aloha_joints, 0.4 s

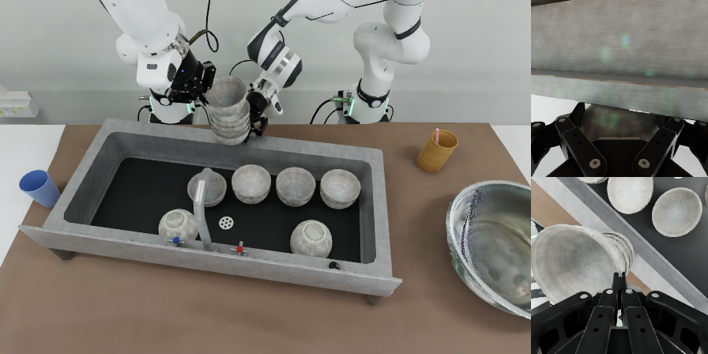R joints 48 -10 -28 -104 14 87 -10, 421 -179 342, -24 25 -94, 47 -81 -34, 3. L joints -29 13 -46 -140 135 112 27, 348 -128 135, 87 -48 -10, 48 88 -1, 86. Camera 1046 -44 895, -58 2 -81, 1 100 2
[-0.501, 0.220, -0.794, -2.450, 2.353, 1.954, 0.471, 0.98, 0.830, -0.174, -0.484, -1.811, 0.239, 1.521, -0.171, 0.03]

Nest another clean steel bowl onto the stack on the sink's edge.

[-0.501, 0.220, -0.794, -2.450, 2.353, 1.954, 0.471, 0.93, 0.830, -0.293, -0.423, -1.947, 0.178, 1.571, -0.077, 0.00]
